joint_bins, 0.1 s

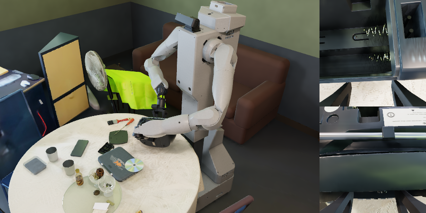R joints -13 -44 61 127 -76 -37 -45, 350 15 166, 42 46 -78, 52 -83 -21, 53. L joints 53 37 -80 -77 15 -20 93, 466 103 135, -65 -31 -70, -53 84 12, 51. Camera 1220 1334 1364, -46 -69 -56, -83 55 0

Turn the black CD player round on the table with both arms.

129 128 129 128 127 127 127 147 130 129 126 129 128 126 126 146
